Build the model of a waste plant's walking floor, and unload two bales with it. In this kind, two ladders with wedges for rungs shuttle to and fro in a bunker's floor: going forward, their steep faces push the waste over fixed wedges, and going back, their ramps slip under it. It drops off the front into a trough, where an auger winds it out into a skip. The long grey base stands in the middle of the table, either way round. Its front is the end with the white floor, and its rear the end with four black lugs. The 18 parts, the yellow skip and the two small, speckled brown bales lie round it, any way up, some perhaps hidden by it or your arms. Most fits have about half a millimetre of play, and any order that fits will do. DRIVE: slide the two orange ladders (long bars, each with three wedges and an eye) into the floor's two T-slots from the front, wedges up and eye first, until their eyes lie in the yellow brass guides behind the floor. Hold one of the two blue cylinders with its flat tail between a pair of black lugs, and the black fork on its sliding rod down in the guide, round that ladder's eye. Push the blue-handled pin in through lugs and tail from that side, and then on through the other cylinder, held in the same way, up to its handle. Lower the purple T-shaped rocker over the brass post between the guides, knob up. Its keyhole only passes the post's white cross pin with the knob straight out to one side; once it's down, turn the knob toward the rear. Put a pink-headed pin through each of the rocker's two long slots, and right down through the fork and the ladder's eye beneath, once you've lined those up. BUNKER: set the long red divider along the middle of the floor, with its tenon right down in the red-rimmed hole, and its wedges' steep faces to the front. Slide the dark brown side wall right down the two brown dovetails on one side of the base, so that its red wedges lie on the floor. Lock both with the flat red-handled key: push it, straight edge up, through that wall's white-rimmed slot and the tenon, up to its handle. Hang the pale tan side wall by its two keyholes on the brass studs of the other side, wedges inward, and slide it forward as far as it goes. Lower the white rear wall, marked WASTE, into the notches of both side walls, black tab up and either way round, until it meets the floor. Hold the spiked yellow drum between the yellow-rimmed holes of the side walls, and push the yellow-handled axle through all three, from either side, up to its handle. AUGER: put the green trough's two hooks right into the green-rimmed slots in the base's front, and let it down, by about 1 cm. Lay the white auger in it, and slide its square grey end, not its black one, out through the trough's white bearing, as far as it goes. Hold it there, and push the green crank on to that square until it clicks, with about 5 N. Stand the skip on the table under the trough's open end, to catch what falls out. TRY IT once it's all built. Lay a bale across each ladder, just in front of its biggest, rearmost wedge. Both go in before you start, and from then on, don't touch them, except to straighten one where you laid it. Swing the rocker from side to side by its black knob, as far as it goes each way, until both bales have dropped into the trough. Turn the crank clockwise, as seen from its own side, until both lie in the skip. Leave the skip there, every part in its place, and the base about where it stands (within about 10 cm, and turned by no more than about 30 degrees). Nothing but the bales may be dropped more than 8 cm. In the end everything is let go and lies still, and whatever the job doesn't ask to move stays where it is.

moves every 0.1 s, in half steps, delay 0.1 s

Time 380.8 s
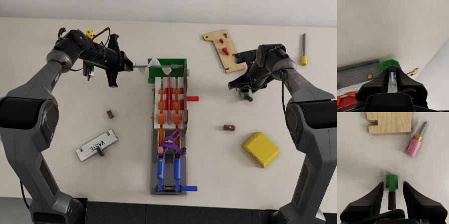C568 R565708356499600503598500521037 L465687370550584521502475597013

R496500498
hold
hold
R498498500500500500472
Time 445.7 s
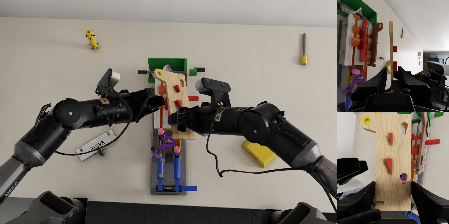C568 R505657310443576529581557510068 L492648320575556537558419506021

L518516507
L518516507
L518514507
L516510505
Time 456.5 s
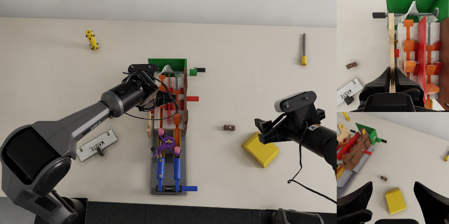C568 R563660315476574562593499537080 L482686338500596527600501498007

L504500498
L506500498
L508500498
L510500497
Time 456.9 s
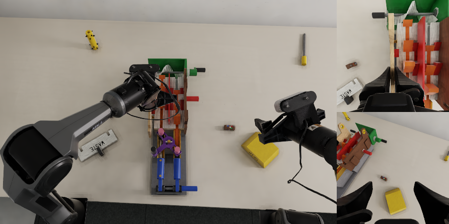C568 R563660315476574562593499537080 L482686338498596527600502498007

L508500500
L508500500
L508500498
L506500498
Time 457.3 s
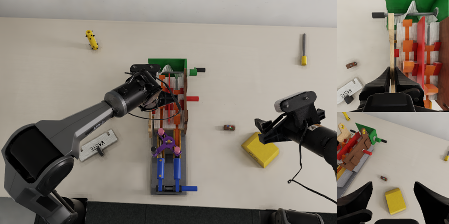C568 R563660315476574562593499537080 L483686337498596527600503498007

L506500500
L506500500
L504500500
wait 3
L506500500
L510500499502500502494
L512500499
L514500499
L512502499
L512502499
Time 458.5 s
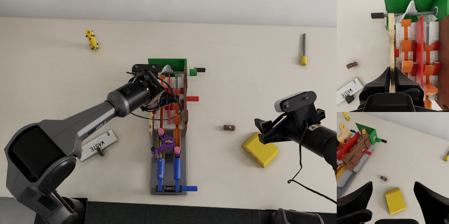C568 R563660315476574562593499537080 L483686337496596527600505498007

L512500499
L512502499
L512502499
L510500499
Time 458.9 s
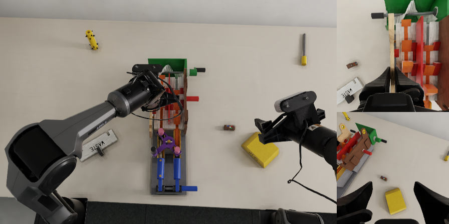C568 R563660315476574562593499537080 L483686338496596527600505498007

L510500499
L508500500
L508500500
L506500500
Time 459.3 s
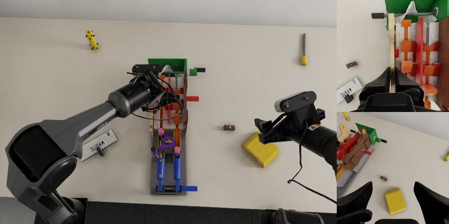C568 R563660315476574562593499537080 L483686338495596527600505499007

L506500500
L506500500
L506500500
L506500500
L506500500
L506500500
L506500500
L506500500
L506500500
L504500500
L502500498502504496494
L502498498502504496494
L502498500502504496494
L502498502
L502498504
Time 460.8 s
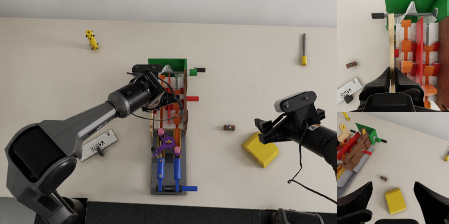C568 R563660315476574562593499537080 L484686338496596528600504499007

L502500504
L502500504
L502502504
L502504502
L502502502
L504500502
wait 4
L506500500502502496494
L508500500502504494494
L508500500502504494494
L510502499502504494494
L510502499
hold
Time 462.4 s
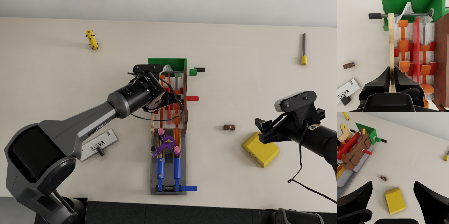C568 R563660315476574562593499537080 L485686338498596529600502498007

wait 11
L504500504
L502500506
L502500508
L503500512
L503500514
L503500518
L501500520
L501500524
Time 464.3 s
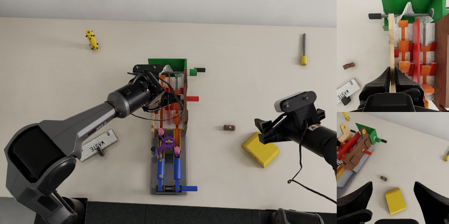C568 R563660315476574562593499537080 L485686338498596528600502498007

L501500526
L501500528
L501500526
L501500522
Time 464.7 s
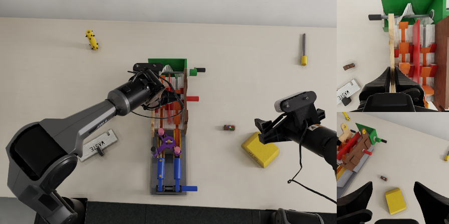C568 R563660315476574562593499537080 L485686339498596527600502498007

L501500520
L501500520
L501500520
L501500520
L501500520
L501500520
L501500520
L501500520
L501500520
L501500520
L501500520
L501500514
L500500508
L500500504
L500502500
L502502498
L502500496
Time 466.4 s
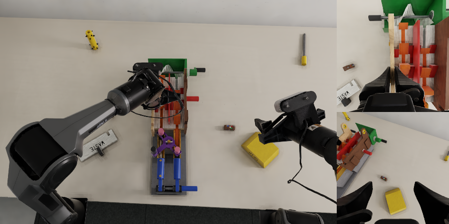C568 R563660315476574562593499537080 L485686339499596528600502498007

L502500496502500500494
L504500498500498500494
L504500498
L506500498500496500494
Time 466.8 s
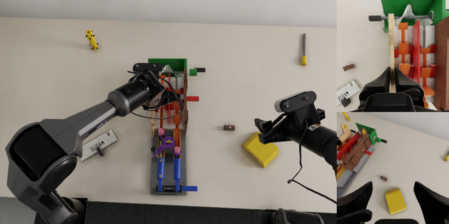C568 R563660315476574562593499537080 L485686339498596529600502498007

L506502502
L504500504
L504500508
L505500510
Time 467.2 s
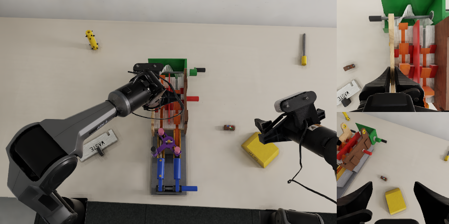C568 R563660315476574562593499537080 L485686339498596529600503498007

L505500512
L505500516
L505500520
L503500522
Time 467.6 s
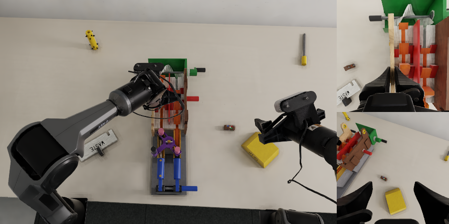C568 R563660315476574562593499537080 L485686339497596528600504498007

L503500520
L501500520
L501500518
L501500518
